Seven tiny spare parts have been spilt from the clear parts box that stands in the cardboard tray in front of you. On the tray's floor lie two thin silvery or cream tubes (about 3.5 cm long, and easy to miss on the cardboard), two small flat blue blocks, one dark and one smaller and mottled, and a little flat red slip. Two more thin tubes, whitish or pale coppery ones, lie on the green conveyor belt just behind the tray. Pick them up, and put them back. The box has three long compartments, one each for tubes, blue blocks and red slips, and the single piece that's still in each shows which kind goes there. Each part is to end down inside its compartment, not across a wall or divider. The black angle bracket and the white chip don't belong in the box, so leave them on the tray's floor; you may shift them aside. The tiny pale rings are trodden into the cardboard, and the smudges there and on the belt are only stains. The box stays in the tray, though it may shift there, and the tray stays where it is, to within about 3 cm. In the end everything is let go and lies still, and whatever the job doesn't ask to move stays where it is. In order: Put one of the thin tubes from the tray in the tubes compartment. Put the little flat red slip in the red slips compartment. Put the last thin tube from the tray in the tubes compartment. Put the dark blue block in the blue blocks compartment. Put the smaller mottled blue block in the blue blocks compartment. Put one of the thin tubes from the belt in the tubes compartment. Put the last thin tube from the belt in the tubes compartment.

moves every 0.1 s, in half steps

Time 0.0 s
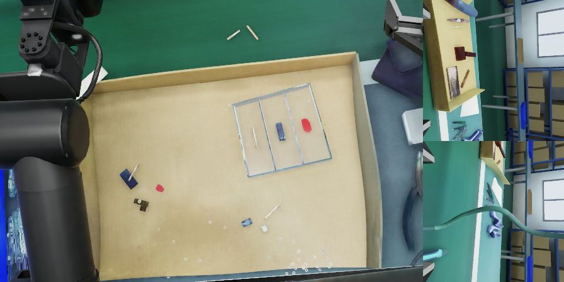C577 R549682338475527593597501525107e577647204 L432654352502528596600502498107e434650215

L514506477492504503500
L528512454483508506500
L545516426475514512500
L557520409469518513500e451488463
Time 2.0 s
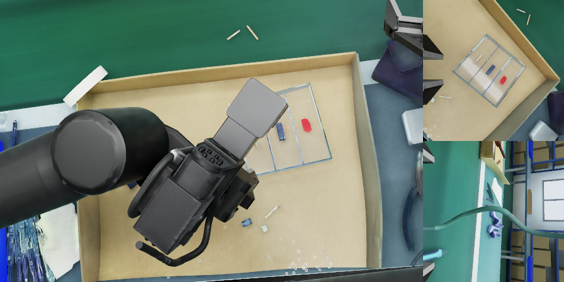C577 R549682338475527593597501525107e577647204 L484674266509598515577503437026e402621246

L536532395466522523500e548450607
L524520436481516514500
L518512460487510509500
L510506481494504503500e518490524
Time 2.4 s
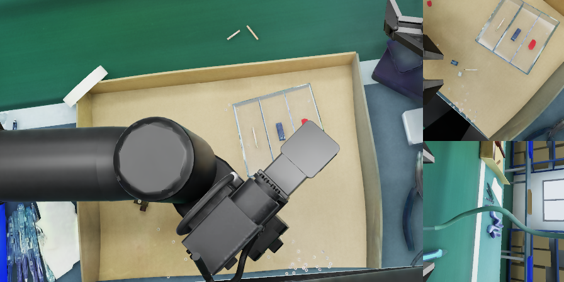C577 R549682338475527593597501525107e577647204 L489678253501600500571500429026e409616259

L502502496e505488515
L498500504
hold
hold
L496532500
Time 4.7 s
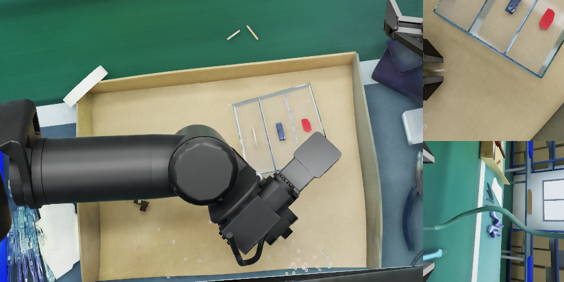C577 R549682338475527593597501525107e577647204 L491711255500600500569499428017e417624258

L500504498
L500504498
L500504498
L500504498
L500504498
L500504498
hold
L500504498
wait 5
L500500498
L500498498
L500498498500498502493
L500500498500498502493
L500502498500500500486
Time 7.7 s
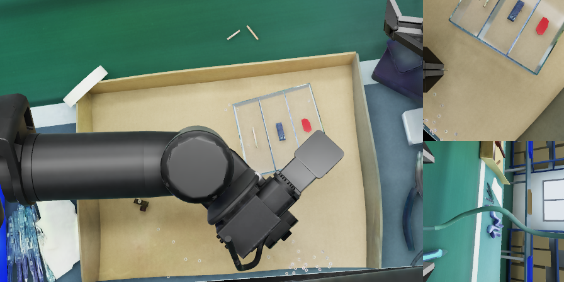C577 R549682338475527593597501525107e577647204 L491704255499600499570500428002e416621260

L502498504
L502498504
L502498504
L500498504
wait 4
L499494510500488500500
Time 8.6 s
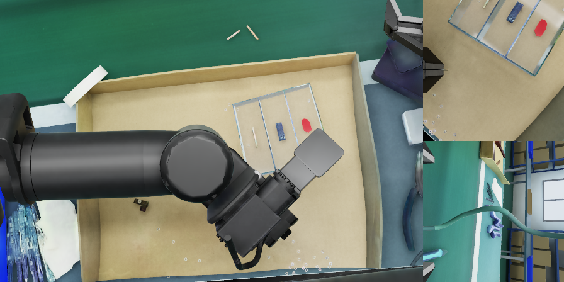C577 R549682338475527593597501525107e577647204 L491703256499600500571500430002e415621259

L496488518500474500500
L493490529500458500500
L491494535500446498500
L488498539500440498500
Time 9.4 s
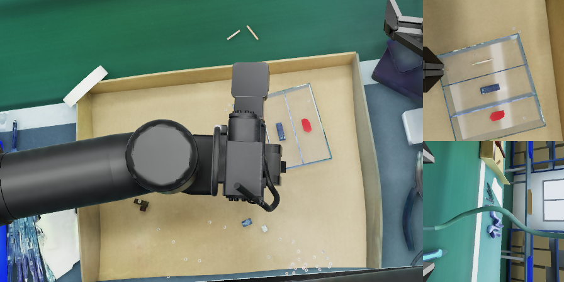C577 R549682338475527593597501525107e577647204 L487701272500600501600500500002e408623252

L493504527498454500500
L494504520498468500500
L497506514498478500500e499496506
L498506504498488500500e499492508
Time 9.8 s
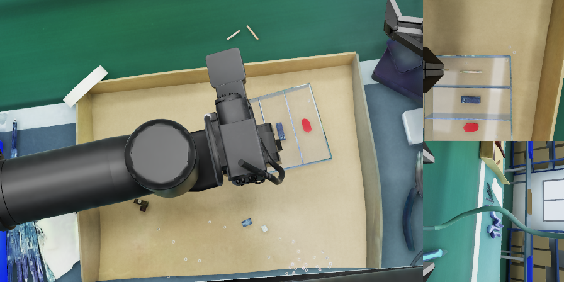C577 R549682338475527593597501525107e577647204 L486702276500600500598500522002e408624250

hold
L500502496
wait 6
L502512500
L502524500
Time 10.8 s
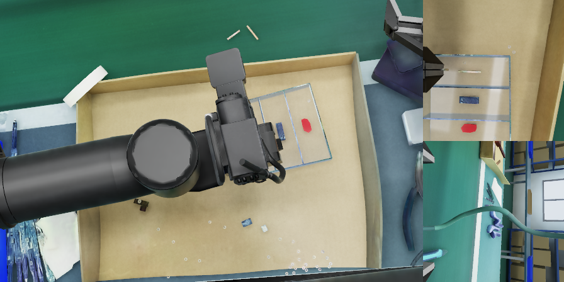C577 R549682338475527593597501525107e577647204 L487703276500600500597500523002e409624251

L498528498
L498528498
L498518498500500500514
L498510498500500500508e501490512
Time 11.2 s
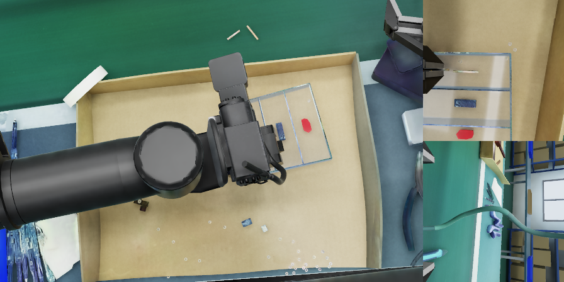C577 R549682338475527593597501525107e577647204 L487708276501600500597499523006e410625251

L498504498500500500505e501488514
hold
hold
hold
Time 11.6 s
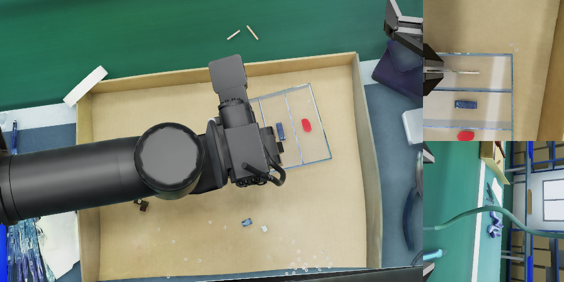C577 R549682338475527593597501525107e577647204 L487708275501600500597500523008e409623252

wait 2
L500482502
L500466502
L474466496502488500500
L449476487502478500500
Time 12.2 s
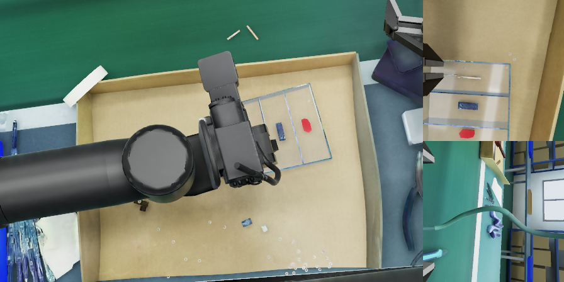C577 R549682338475527593597501525107e577647204 L483703275500600500596500528008e405621250

L418490470498468500509
L403494463498462500509e426466435
L393498460500458500513e427460427
L394502458500458500509
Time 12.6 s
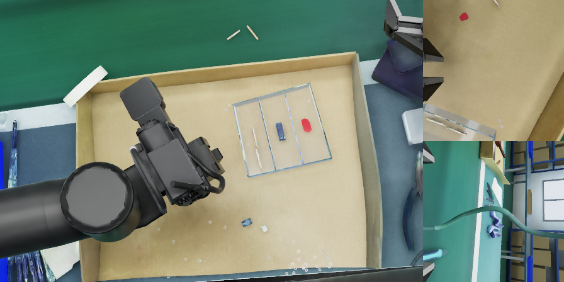C577 R549682338475527593597501525107e577647204 L463701269501600501584499554021e392615237

L403506459498464500505
L417506466498470500500
L442508478498478502500
L463510484498486502500
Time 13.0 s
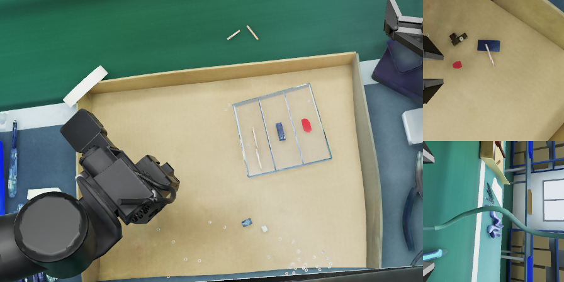C577 R549682338475527593597501525107e577647204 L449703263500600500572500569024e384609227

L484506494500494500500
L492502497
hold
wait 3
L493514507
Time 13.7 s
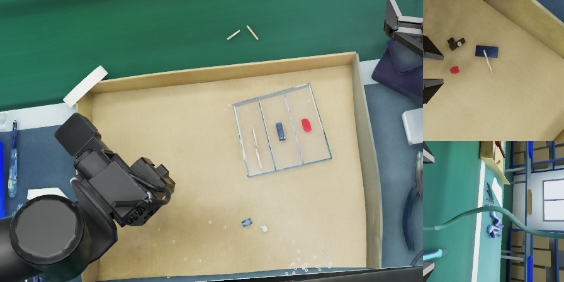C577 R549682338475527593597501525107e577647204 L447704263500600500571500570024e383608226

L487530515500502500500
L487536515
L489532511500502500500
L496522504
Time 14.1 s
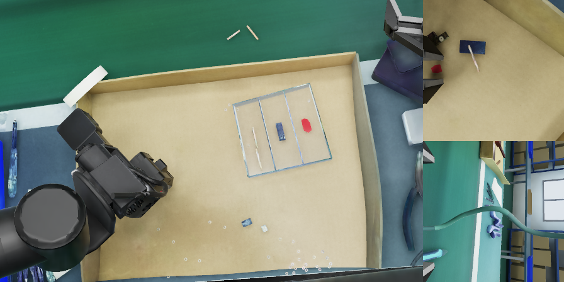C577 R549682338475527593597501525107e577647204 L445710265500600500572499569024e384609227

L498516500
L502510496500502500493
L501504494500502500493
L500502496498500500488
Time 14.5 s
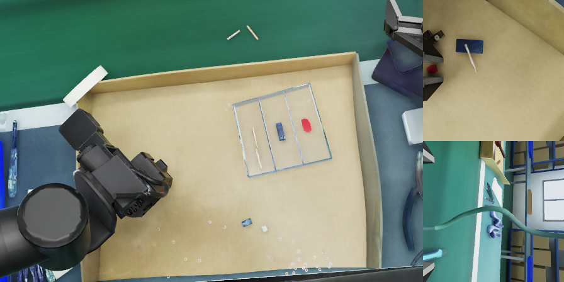C577 R549682338475527593597501525107e577647204 L445711265500600500572499569017e385610227

L500502496498500500491
L500502498500500500494
hold
L502496498
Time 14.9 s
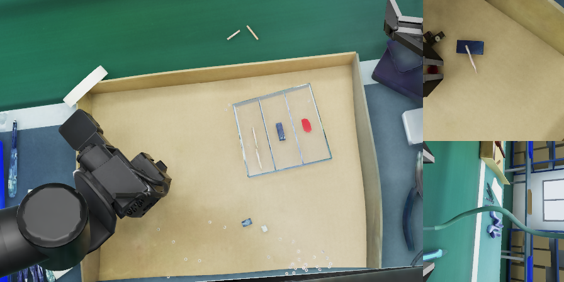C577 R549682338475527593597501525107e577647204 L445711265500600500572500569011e385610227

L502490498
L500478498
L498468502
L500466504
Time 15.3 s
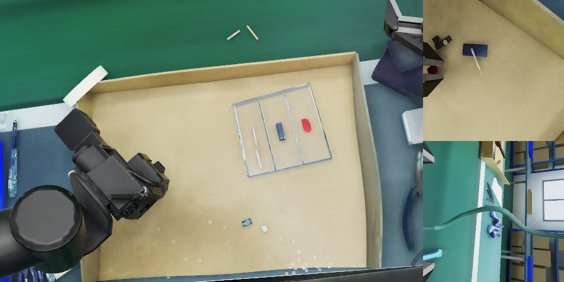C577 R549682338475527593597501525107e577647204 L445707265500600500572500569011e383608226

L500466504
L500480504
L500492504
hold
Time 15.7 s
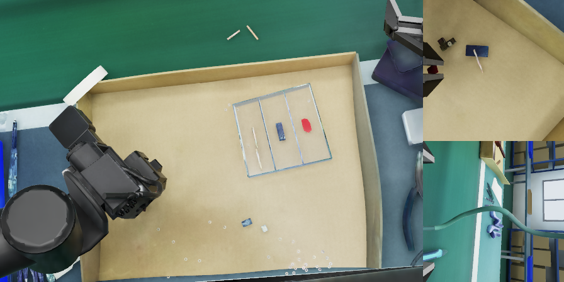C577 R549682338475527593597501525107e577647204 L445703265500600500572500569011e383607226

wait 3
L516494506500504500500
L533490509500508500500
L557490515500514498500
L569494519500516498500
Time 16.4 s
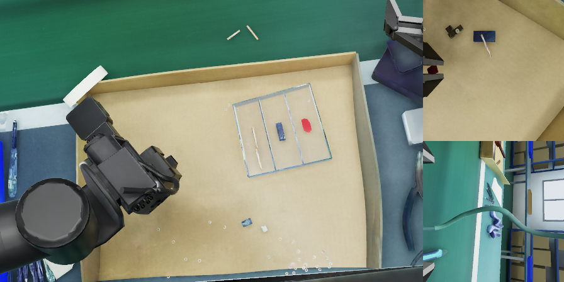C577 R549682338475527593597501525107e577647204 L452702267500600499577500564011e386610230

L574496521502518500500
L573498519502518500500
L573500515500516500500
L573502517500516500500
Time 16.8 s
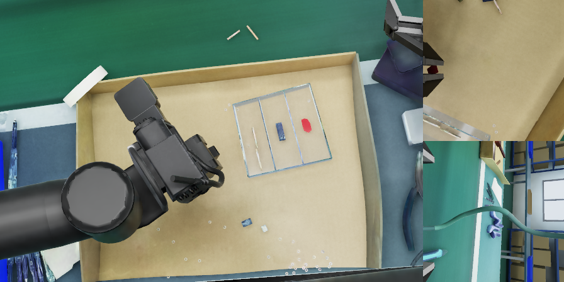C577 R549682338475527593597501525107e577647204 L467701271500600500584500554011e394617239

L573502517500518498500
L571502517500518500500
L571502517500516500500
L573502517500518500500
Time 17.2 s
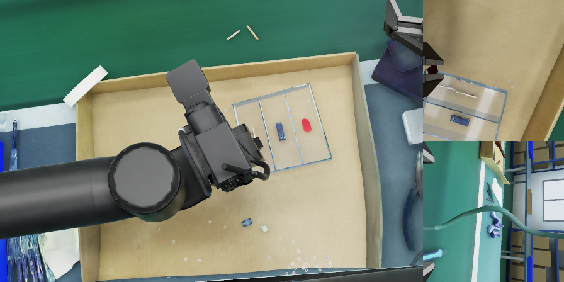C577 R549682338475527593597501525107e577647204 L482701274501600500590499544011e405622248

L571502517500518500500
L573500517500516500500
L571502517500516502500e563498554
L571502517500518500500e565492554
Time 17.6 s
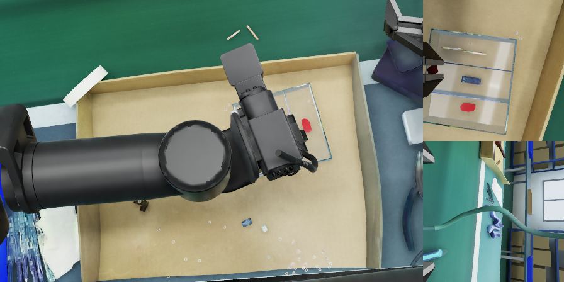C577 R549682338475527593597501525107e577647204 L497701278501600499594499533011e417624257

L563502518502516500500
L557504515502514502500
L541506508500510502500
L529506507500508500500e532486527
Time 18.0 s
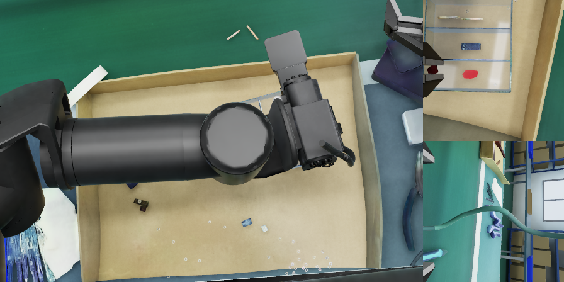C577 R549682338475527593597501525107e577647204 L508702280501600500597499525011e427624263

L514504503e516484520
L502500504
hold
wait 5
L500512498
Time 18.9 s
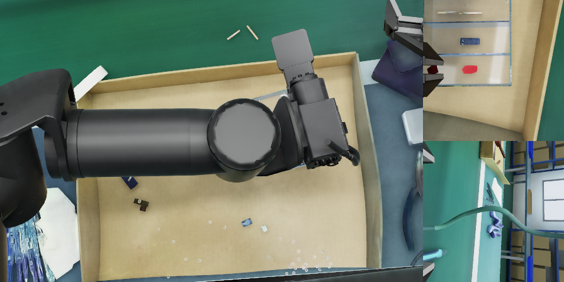C577 R549682338475527593597501525107e577647204 L509702281501600500597499523011e428622266

L500522498
L498526496
L500524496
L500516498500502500506e507492509
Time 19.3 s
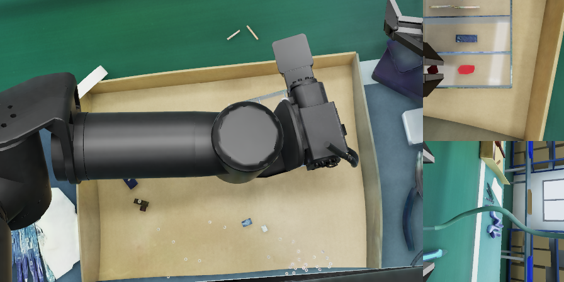C577 R549682338475527593597501525107e577647204 L509707280501600500597499523011e429623265

L500508498500502500506e507488513
hold
hold
hold
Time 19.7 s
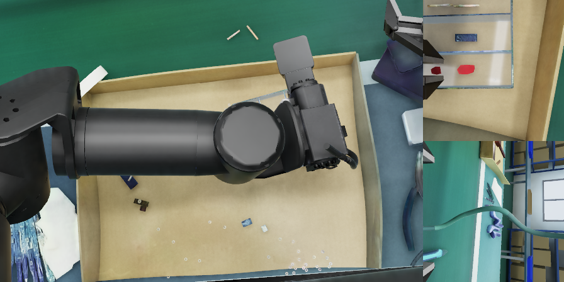C577 R549682338475527593597501525107e577647204 L508707281500600500597499522016e430621267

hold
L500484500
L500470500
L462468494500510500500
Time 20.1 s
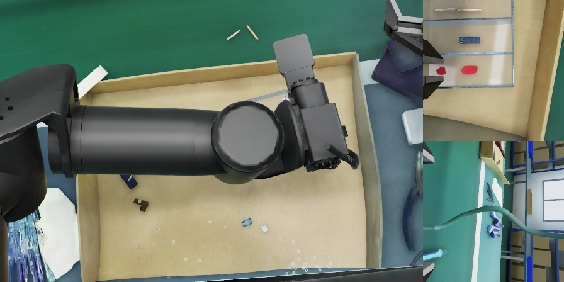C577 R549682338475527593597501525107e577647204 L507704280500600500598500521016e427620266

L425476489500518500500
L389488485500524500500
L375494480500530500500
L367498479500530502500
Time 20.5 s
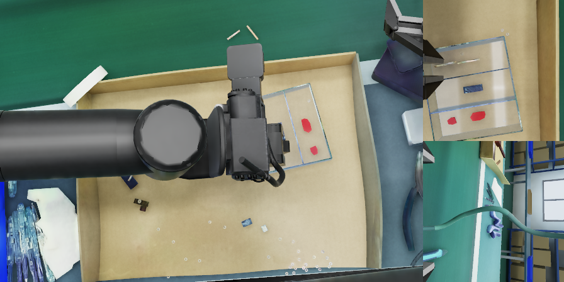C577 R549682338475527593597501525107e577647204 L485702276501600500600499501016e409611262

L367498479500530502500
L367498479502530502500
L367498479502530502500
L368498477500530502500
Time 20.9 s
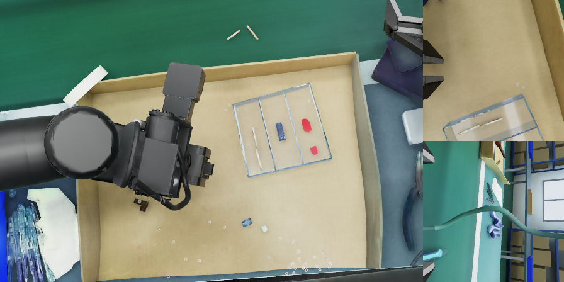C577 R549682338475527593597501525107e577647204 L459702272501600500597499478016e392600252

L365498479500528502500e435462421
L377500480500526502500e447472423
L391502484500522500500
L423506491500516500500
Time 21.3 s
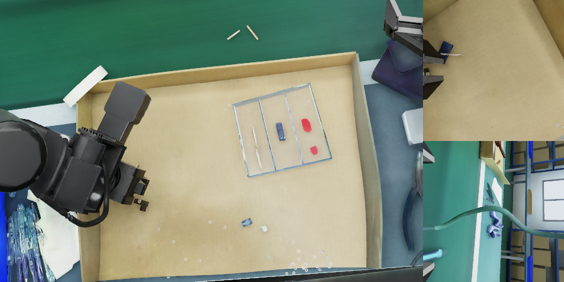C577 R549682338475527593597501525107e577647204 L435702268501600500591499459016e382593239

L446508495500508502500
L476506496
L490502497
hold
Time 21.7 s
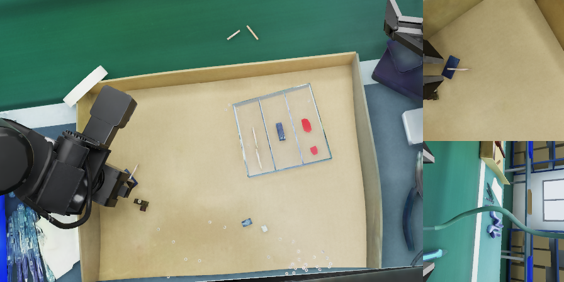C577 R549682338475527593597501525107e577647204 L431703267500600499590500457016e382593237

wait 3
L510512523500502500500
L522526546
L525534551
L520536542502502500500
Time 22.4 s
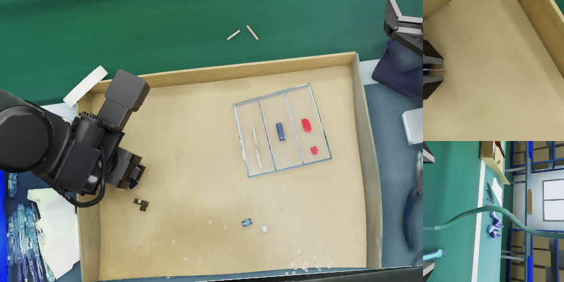C577 R549682338475527593597501525107e577647204 L434709275500600500590500456016e386595244

L510524521
L503514506
L502506502500500500494
L502504502500500500494
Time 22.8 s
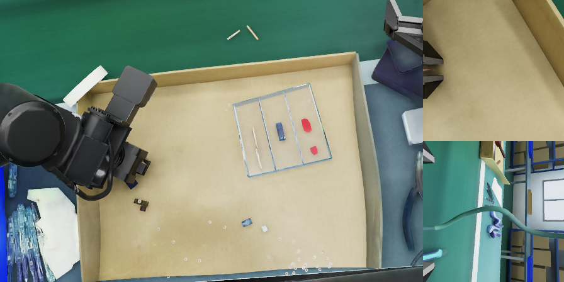C577 R549682338475527593597501525107e577647204 L435711276500600500590500455012e388597247

L502502502500500500487
L502502500500500500490
hold
L500500500
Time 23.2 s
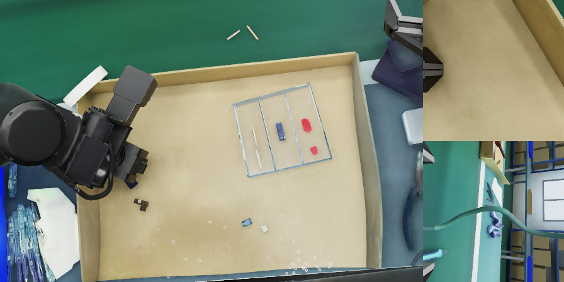C577 R549682338475527593597501525107e577647204 L435711277500600500590500455001e388597247

L500494500
L500490500
L500476502
L502466504
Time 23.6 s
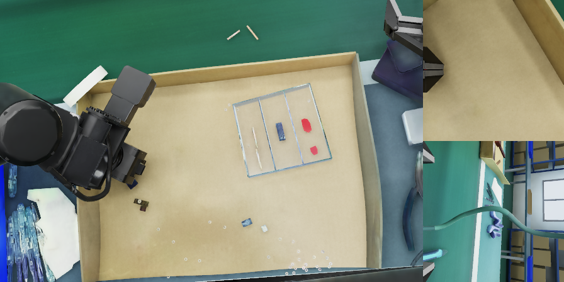C577 R549682338475527593597501525107e577647204 L435708276500600499589500455001e387596246

L501464506
L502466504
L502480504
L501492506
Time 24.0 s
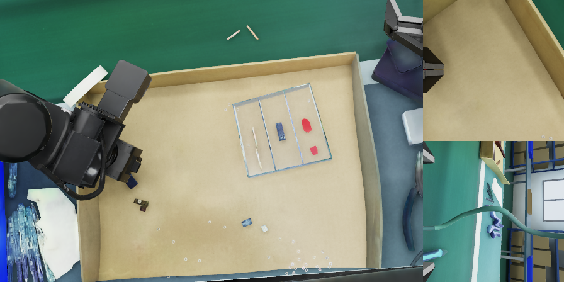C577 R549682338475527593597501525107e577647204 L435704276500600500589500455001e385594245

L500496502
L500496502
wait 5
L527494511500488500500
L554488521500478500500
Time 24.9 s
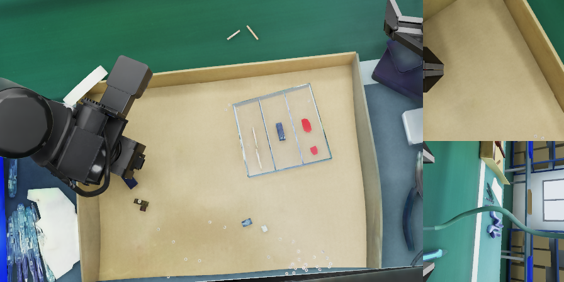C577 R549682338475527593597501525107e577647204 L438702278500600500592500461001e387595247

L593492537500466498500
L614498545500454500500
L624502546500452500500
L624504544500452498500
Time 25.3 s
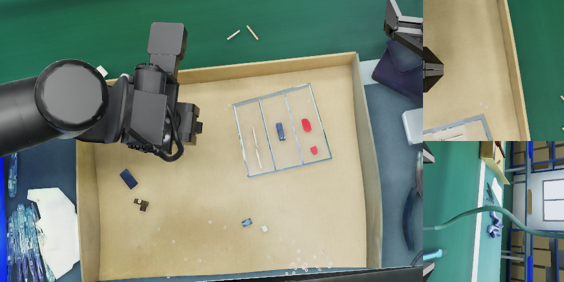C577 R549682338475527593597501525107e577647204 L461701287500600500600501494001e397602257

L617504541500456498500e567564533
L607506536500460498500e568564525
L580508524498470498500
L555508513498482498500
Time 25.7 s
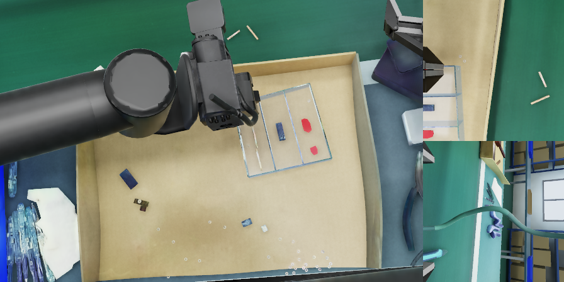C577 R549682338475527593597501525107e577647204 L480702294500600500598500520001e409611262

L525506508500490500500
L508502501
hold
hold
L500514498
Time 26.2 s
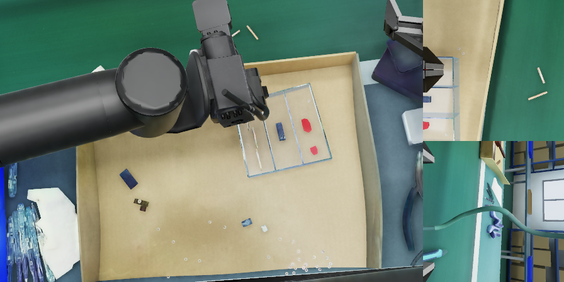C577 R549682338475527593597501525107e577647204 L482702295500600500597500522001e411613263

L502526500
L500532498
L498530496
L498520496498500500514
